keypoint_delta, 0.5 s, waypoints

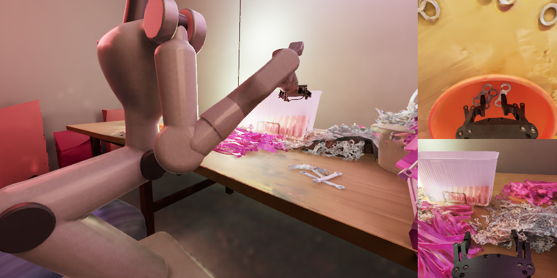R 321 0 794, 49 27 83, 86 -2 -51, 70. L -212 204 1341, 0 100 0, 47 0 -88, 28. Camera 244, 0 20 98, 100 0 0

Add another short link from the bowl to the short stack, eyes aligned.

L504520500496501504500500496
